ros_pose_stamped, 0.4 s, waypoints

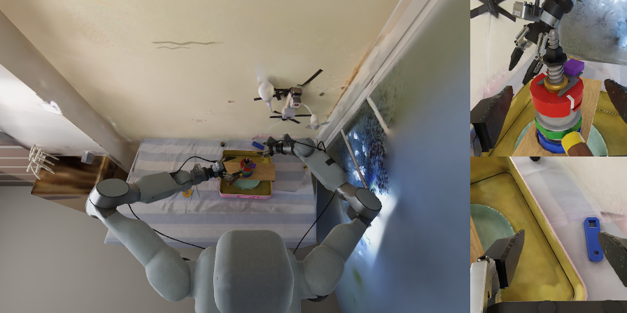R 647 -105 122, 37 59 -72, 86 -51 2, 71. L 502 24 220, 38 -88 -28, -92 -39 -1, 81. Camera 36 25 1293, 43 1 -90, 0 -100 -1
right_pose: {position: {x: 0.6474, y: -0.1053, z: 0.1217}, orientation: {x: -0.803, y: -0.464, z: -0.330, w: 0.176}}
right_gripper: {position: 0.0705}
left_pose: {position: {x: 0.5019, y: 0.0238, z: 0.2197}, orientation: {x: 0.666, y: -0.444, z: 0.504, w: 0.325}}
left_gripper: {position: 0.0809}

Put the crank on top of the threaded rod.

right_pose: {position: {x: 0.7169, y: -0.1007, z: 0.1057}, orientation: {x: -0.865, y: -0.468, z: -0.179, w: 0.041}}
right_gripper: {position: 0.0715}
left_pose: {position: {x: 0.4986, y: 0.0257, z: 0.2232}, orientation: {x: 0.650, y: -0.414, z: 0.538, w: 0.341}}
left_gripper: {position: 0.0807}
